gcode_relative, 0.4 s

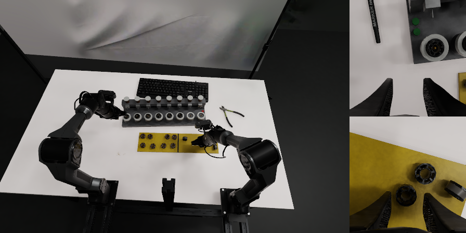R 277 -169 42, 27 7 -96, 28 -96 1, 36. L 339 301 139, 25 -1 -97, -4 -100 0, 33. Camera -131 -20 983, 50 1 -86, 6 -100 2

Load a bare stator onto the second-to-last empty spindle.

T1 G91 G1 X0.8 Y0.1 Z-14.8 A-0.3 B0.6 C0.1 S36.6
T2 G91 G1 X0.0 Y0.0 Z0.0 A0.0 B0.0 C0.0 S33.0
